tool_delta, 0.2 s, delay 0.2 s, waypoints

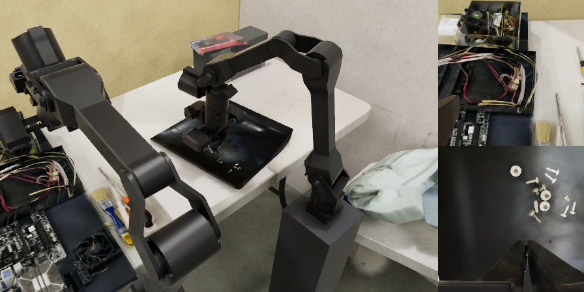R -8 675 798, -5 100 5, 67 -1 74, 1. L -312 421 574, -50 63 60, 77 1 64, 86. Camera 718, 0 64 77, 100 -1 0

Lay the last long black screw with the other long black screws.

R603506509500500503499 L500500500500500500500
